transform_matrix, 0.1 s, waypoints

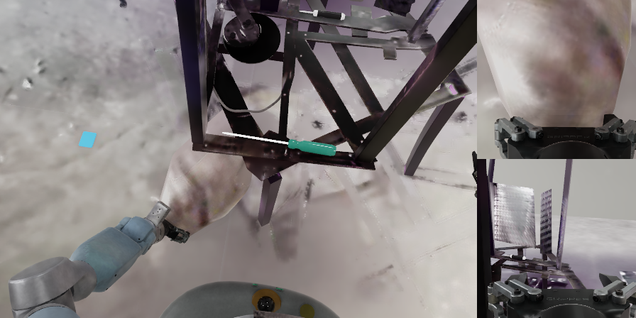R 421 -327 742, 94 26 -23, 27 -96 1, 104. L 329 289 37, 31 -17 -94, -47 -88 1, 96. Camera 120 59 1384, 32 5 -95, 16 -99 0
right matrix: 0.220 0.274 0.936 0.421 0.073 -0.962 0.265 -0.327 0.973 0.010 -0.232 0.742; gripper: 0.104
left matrix: 0.829 -0.468 0.306 0.329 -0.434 -0.884 -0.174 0.289 0.352 0.012 -0.936 0.037; gripper: 0.096

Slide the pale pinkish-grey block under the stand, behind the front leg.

left matrix: 0.827 -0.469 0.311 0.333 -0.434 -0.883 -0.177 0.287 0.358 0.011 -0.934 0.039; gripper: 0.090
